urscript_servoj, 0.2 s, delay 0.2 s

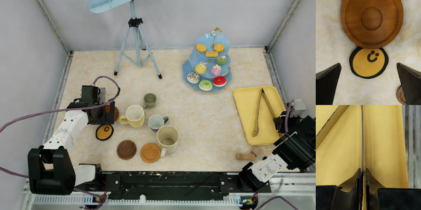R joints -55 92 31 15 -52 -38, 283 -500 29, 89 9 -45, 9 -100 -2, 6. L joints -2 71 45 -39 -1 -1, 258 303 67, 42 0 -91, 0 -100 0, 88. Camera -160 12 950, 49 4 -87, 1 -100 -4
servoj([-0.9625, 1.6048, 0.5435, 0.2700, -0.9071, -0.6562]) # right
rq_move(237) # right
servoj([-0.0395, 1.2400, 0.7857, -0.6758, -0.0142, -0.0257]) # left
rq_move(6) # left

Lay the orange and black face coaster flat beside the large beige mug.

servoj([-0.9661, 1.4856, 0.5993, 0.1043, -0.9109, -0.6565]) # right
rq_move(169) # right
servoj([-0.0295, 1.3166, 0.7144, -0.5298, 0.0186, 0.0519]) # left
rq_move(3) # left
